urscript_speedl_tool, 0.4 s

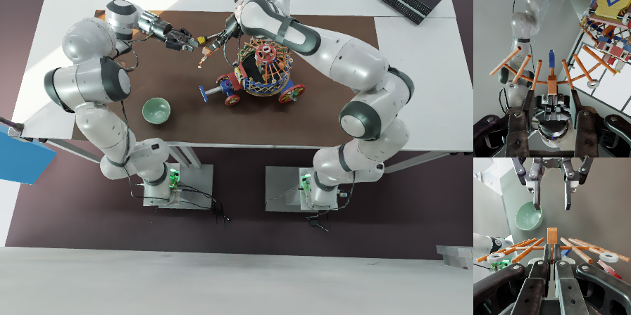R -93 812 660, -69 72 -8, 35 42 83, 6. L -175 836 683, 89 11 -44, 36 40 84, 41. Camera 1142, 0 97 25, 100 0 0

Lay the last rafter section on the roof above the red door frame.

speedl(in_tool([0.001, -0.001, 0.000, 0.00, 0.00, 0.00]), a=5) # right
rq_move(255) # right
speedl(in_tool([-0.002, 0.001, -0.002, 0.00, 0.00, 0.01]), a=5) # left
rq_move(136) # left
